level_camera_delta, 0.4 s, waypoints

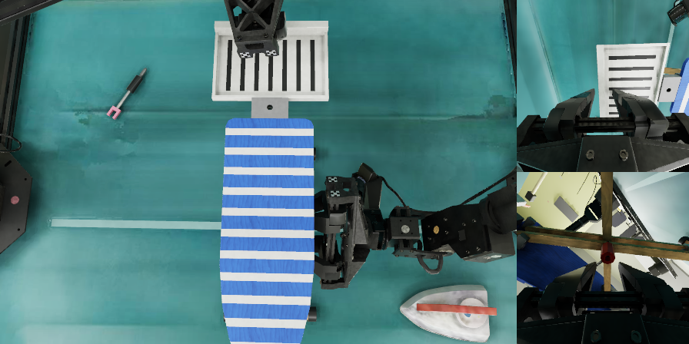R 15 656 101, -100 1 2, -1 75 -67, 31. L 8 584 358, 20 98 0, -3 0 -100, 27. Camera 799, -1 96 27, 100 1 0

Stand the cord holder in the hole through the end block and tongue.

R562500496502497497501 L455475504512525506507
